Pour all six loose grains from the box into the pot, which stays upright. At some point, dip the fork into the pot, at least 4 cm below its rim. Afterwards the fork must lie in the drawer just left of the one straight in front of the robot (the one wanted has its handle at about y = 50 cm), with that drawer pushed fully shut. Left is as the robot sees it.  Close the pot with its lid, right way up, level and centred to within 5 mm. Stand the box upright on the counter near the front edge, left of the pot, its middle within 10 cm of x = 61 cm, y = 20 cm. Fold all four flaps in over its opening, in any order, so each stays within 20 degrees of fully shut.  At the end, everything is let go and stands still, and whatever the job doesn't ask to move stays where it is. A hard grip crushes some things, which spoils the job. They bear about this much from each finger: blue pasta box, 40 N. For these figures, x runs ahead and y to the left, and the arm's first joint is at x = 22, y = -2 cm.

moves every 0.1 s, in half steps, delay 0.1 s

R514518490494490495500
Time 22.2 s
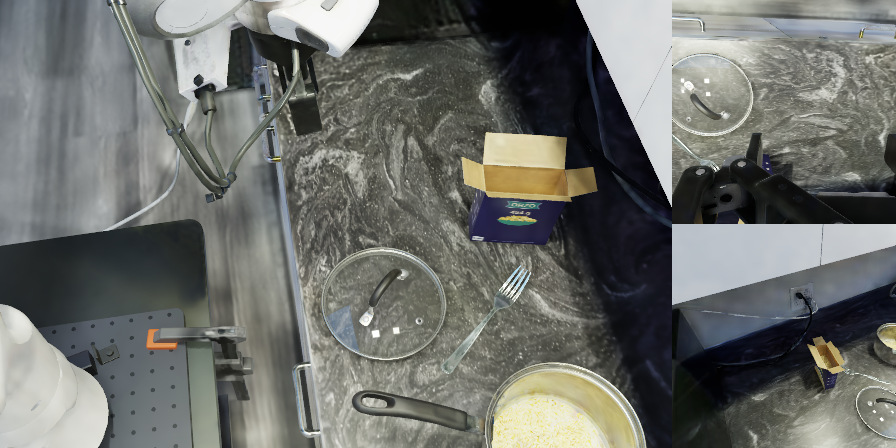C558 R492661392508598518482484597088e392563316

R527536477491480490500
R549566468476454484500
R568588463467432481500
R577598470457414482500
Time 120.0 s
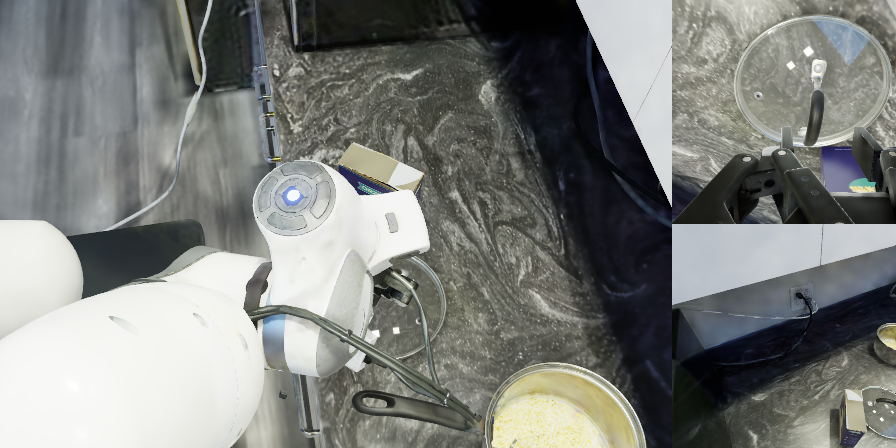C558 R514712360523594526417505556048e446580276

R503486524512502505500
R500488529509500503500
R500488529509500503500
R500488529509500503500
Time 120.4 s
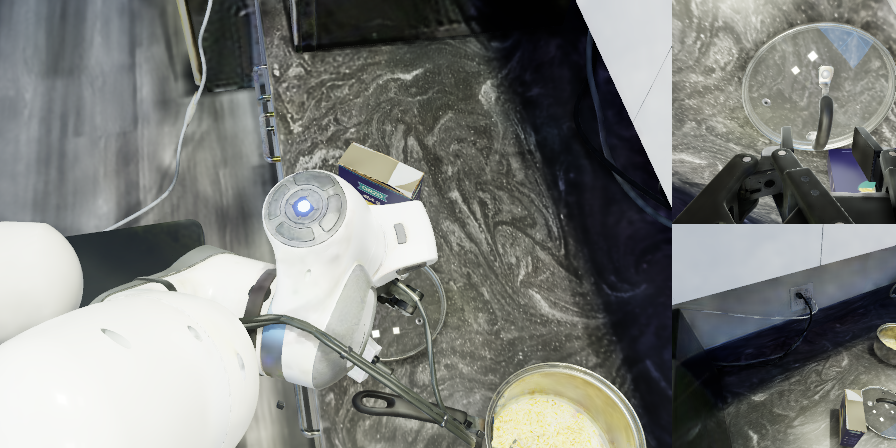C558 R515712359523594526418503558048e446580275

R500488527509500502500
R501490523507500502500
R501494516
R500496508
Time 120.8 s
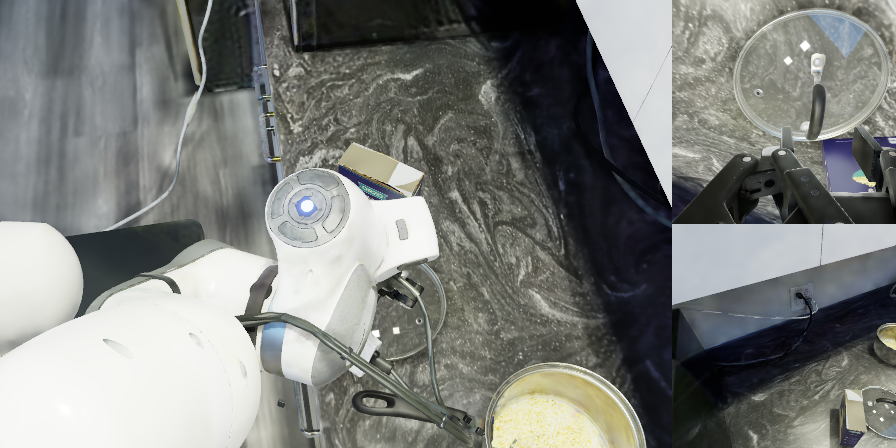C558 R515710362522593530418500558048e446581274

hold
hold
R503502495
R500502494
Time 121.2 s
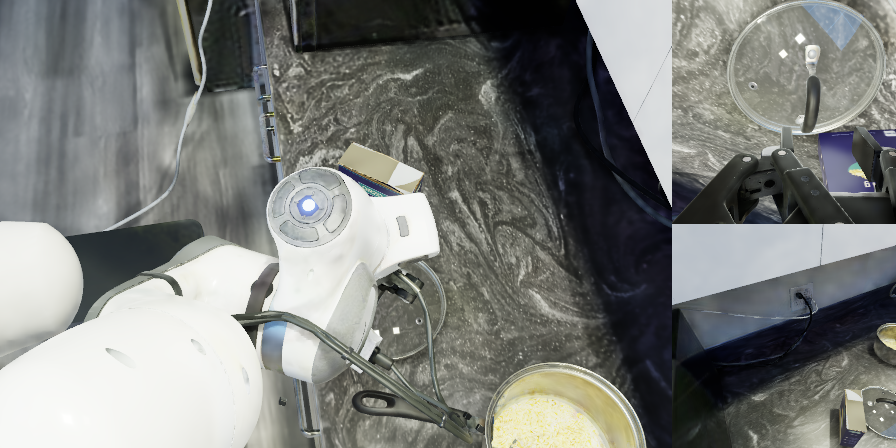C558 R515710363521592531418499558048e446582273

R500504494
R501502496
R501502496
hold
hold
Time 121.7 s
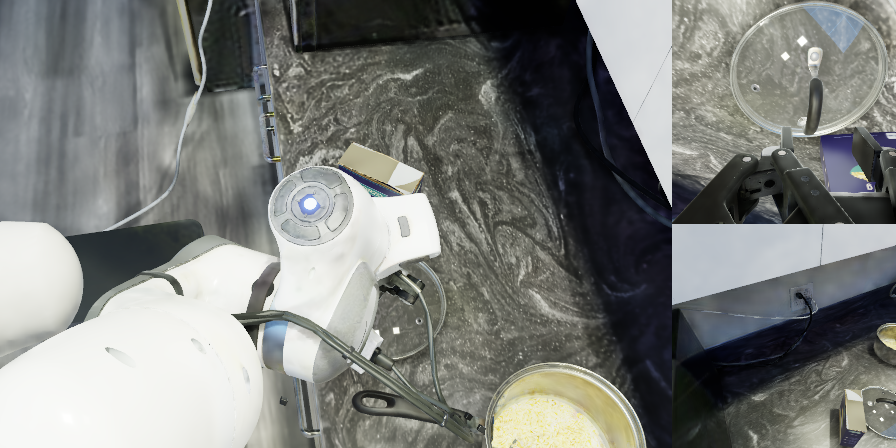C558 R515710363521593530419500558048e446582273

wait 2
R503516503499502498500
R505530509499506498500
R508542514499508498500
R512544517502508499500
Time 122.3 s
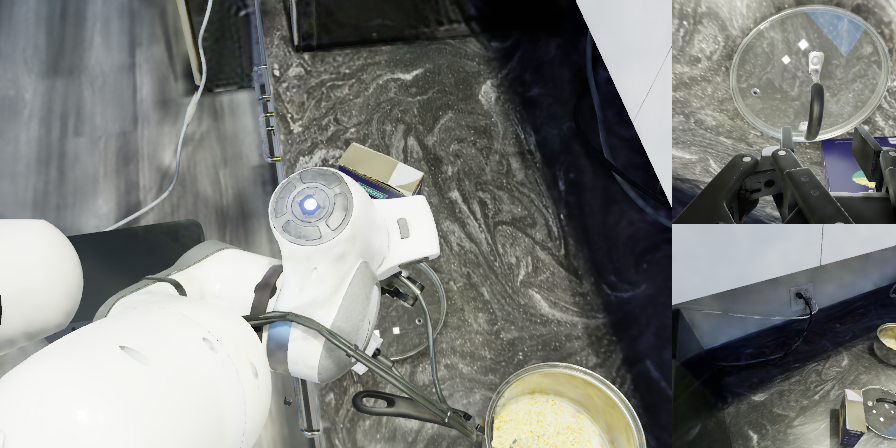C558 R515712363521593529419500558048e448583274

R514540519504506499500
R514538519506506498500
R512536517506506498500
R510536518506504500500
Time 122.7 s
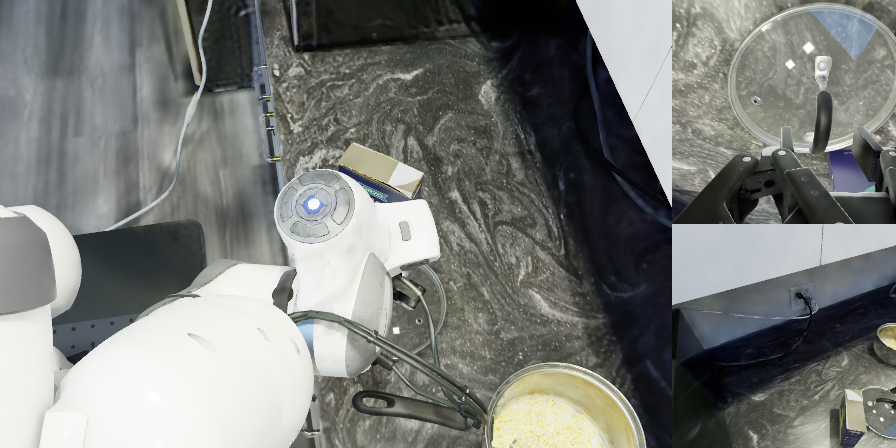C558 R517718364523593527420502560048e455585276

R505528515506504500500
R503520511504504501500
R500514508504504501500e513514496
R499510504
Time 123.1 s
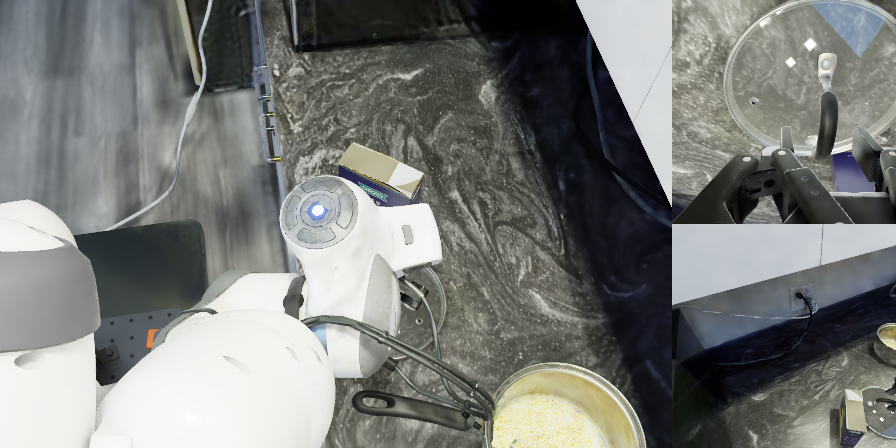C558 R518721366523593528420502560048e459589275

R497508503
R497508503
R497506503
R497502505
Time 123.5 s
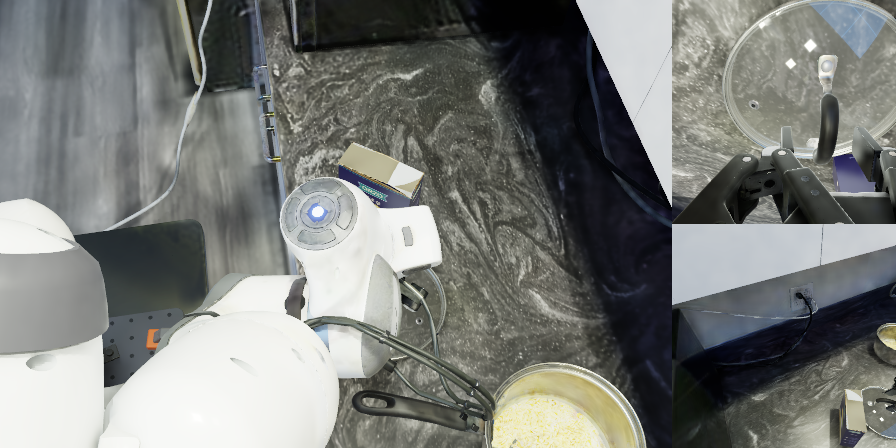C558 R518722366523593528421502561048e460589275

R499500504
R499498504
hold
hold
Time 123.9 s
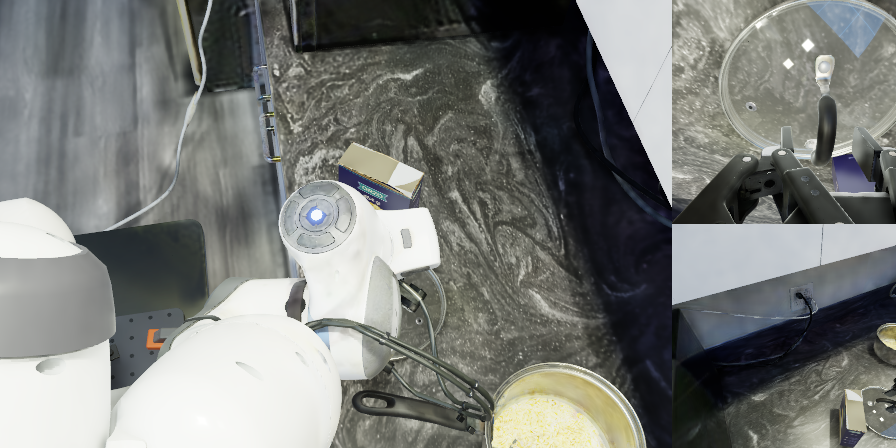C558 R517722366523593529421501561048e460590275

hold
hold
hold
R499500498500500500460
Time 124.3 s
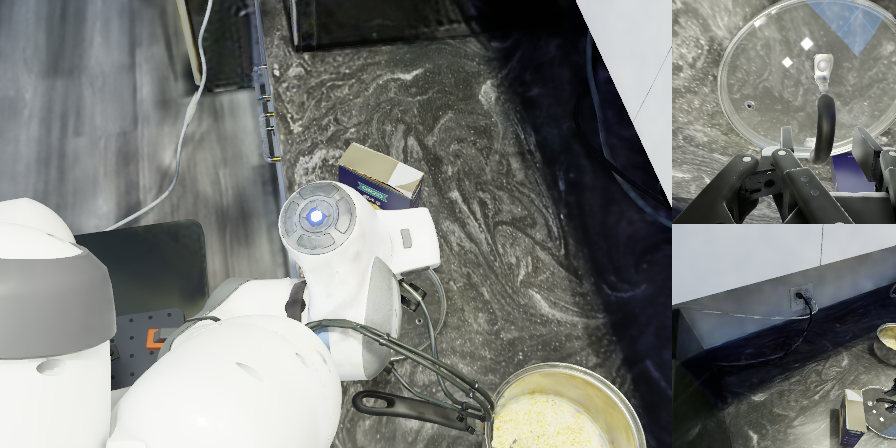C558 R517722367523593529421500561048e460590275

R499500498500500500460
R499500498500500500460
R499500498500500500465
R499500498500500500475
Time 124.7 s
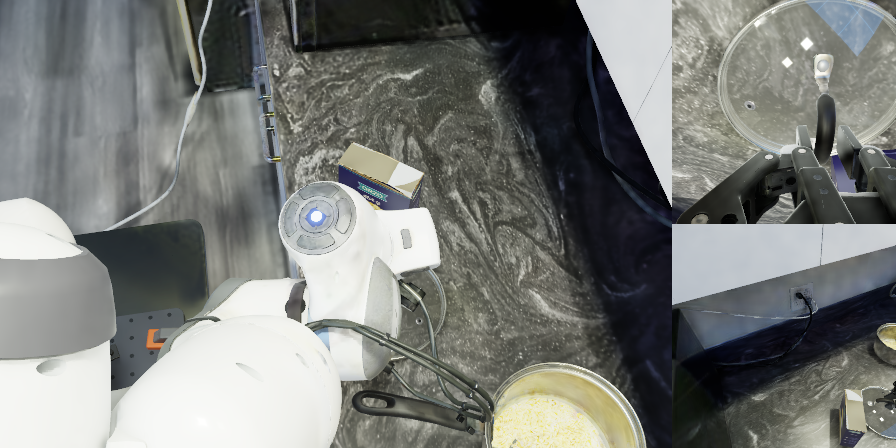C558 R517722367523593529421500561021e460590275

R500500500500500500485
R500500500500500500487
R500500500500500500487
R500500500500500500487
R500500500
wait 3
R501480498498500501490
R501462498
R505446490486498502490
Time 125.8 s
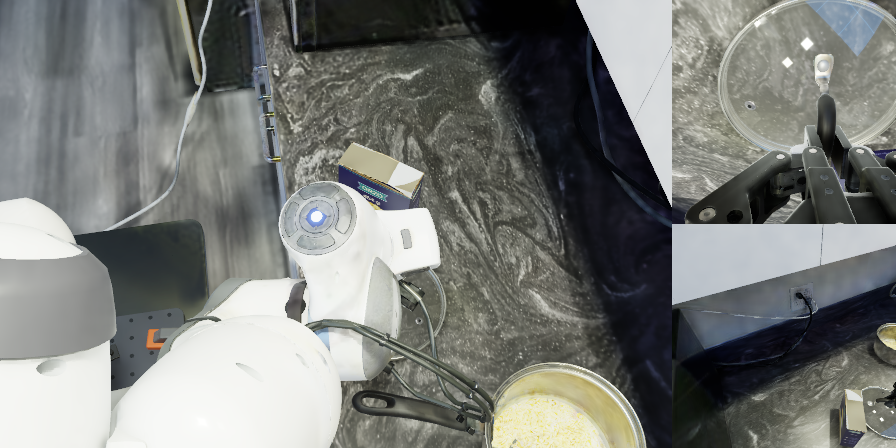C558 R518722367523593530421500562014e460589275

R509436481476496503490
R515430460462500505490
R519430444450504507490
R535416431462520505490
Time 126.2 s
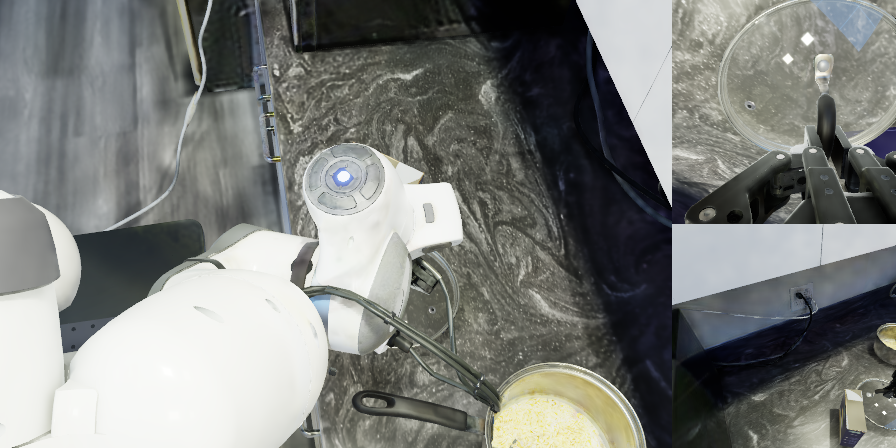C558 R522713366521595523422502563014e455583278

R554402423477536501490
R574392421506554494490e409452509
R585392422528566489490e409472484
R593398420545574484490
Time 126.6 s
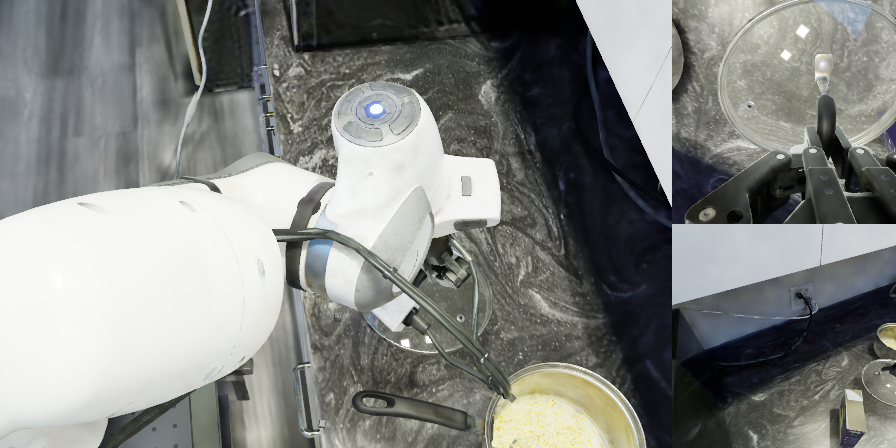C558 R531698358524596513436506577014e445575282

R595402421553578482490
R594418411543570485490
R594430403531560491490
R591452393514546498490
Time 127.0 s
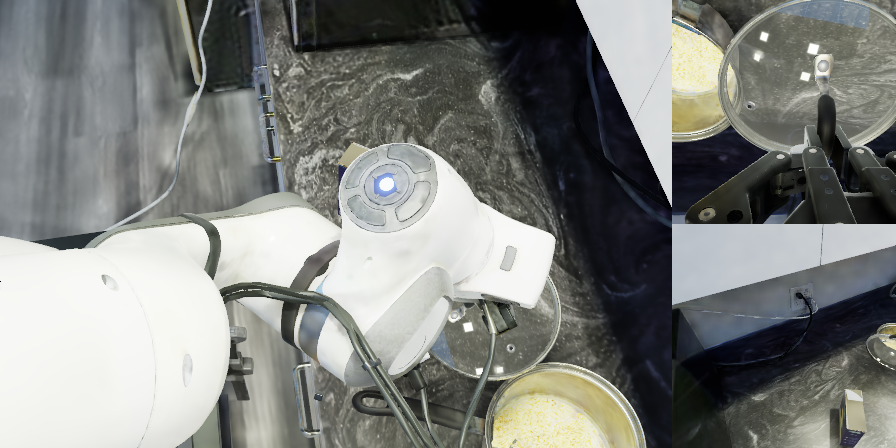C558 R546686344540589522468491594014e435574278

R589468385501534502490
R580484384488524508490e519500509
R571498384479514515490e532500515
R559510407477506515490
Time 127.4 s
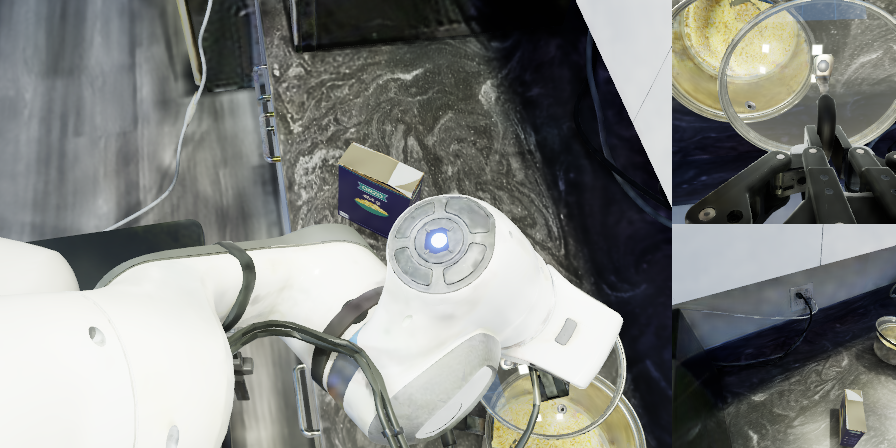C558 R558682325543589515487490599014e435575277

R548516425477502513490
R532522453482500510490
R518526471486498508490
R509516483489498505490
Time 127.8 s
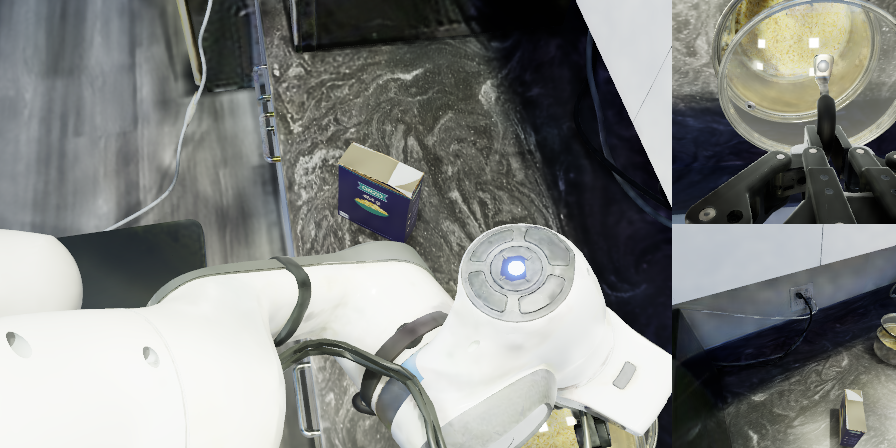C558 R564686315539592508490496599014e440576277

R506504486489496503490
R505496488490496503490
R505492488490498501490
R503492489490498503490
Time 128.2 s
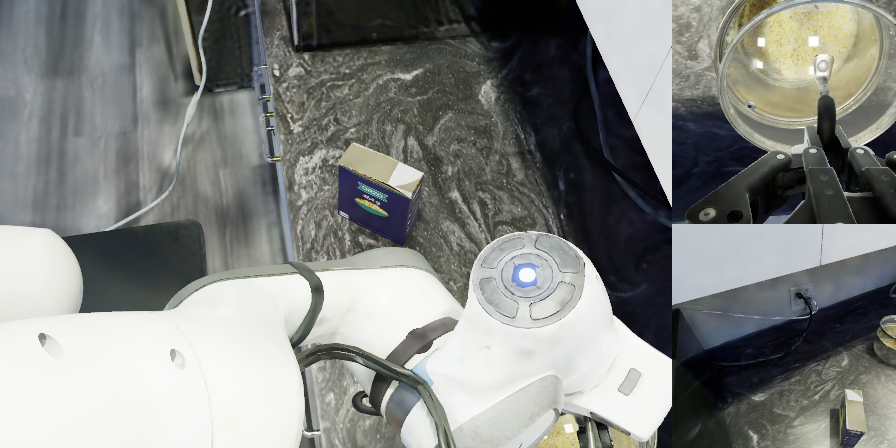C558 R565688315538592507490496599014e443577278

R503494489490498503490
R502494491492498502490
R500494494
R499498496
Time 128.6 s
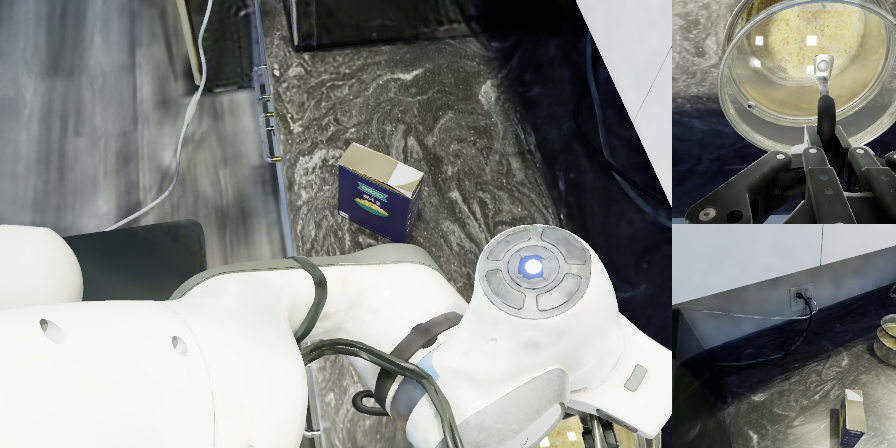C558 R566688313538593505489500599014e443576279

hold
hold
hold
hold
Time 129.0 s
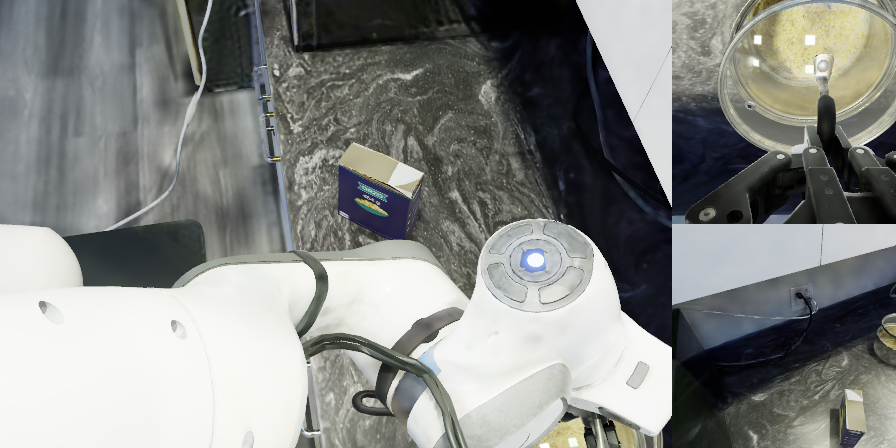C558 R566687313537593503489501599014e443576280

hold
R497510503
R497520503
R497530505500502500490
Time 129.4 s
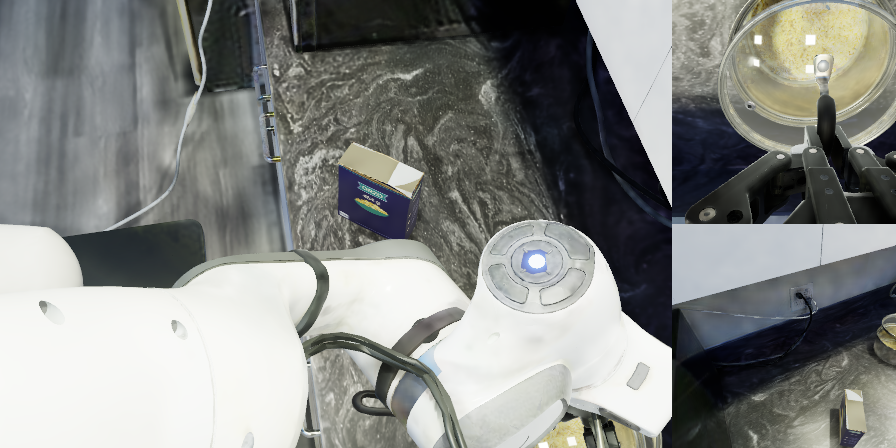C558 R565688313537593504489501599014e443576280

R497536505
R500532506
R504526505503504495490
R506522505503504495490
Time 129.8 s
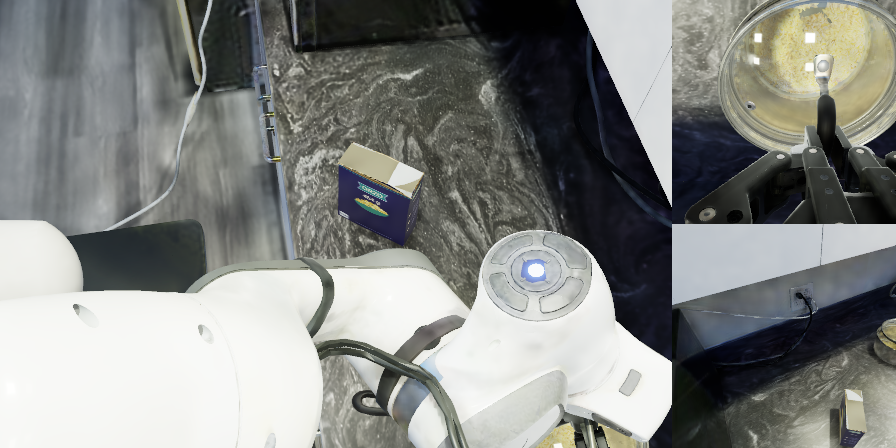C558 R564693313534594503489501599014e445576280

R506522505503504495490
R506522506503504495490
R507522508505504494490
R507516510505502494490
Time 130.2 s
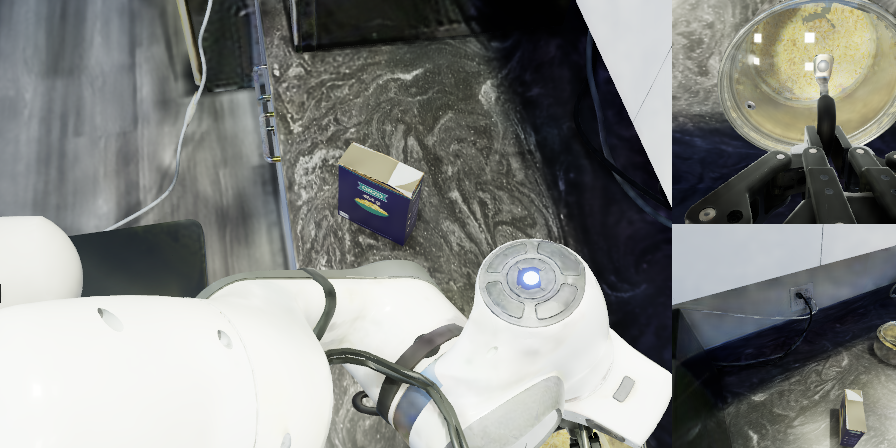C558 R564696312534594502489502599014e447577281

R507510510505502494490
R507506510505502494490
R507504510505502494490
R507504510505502494490
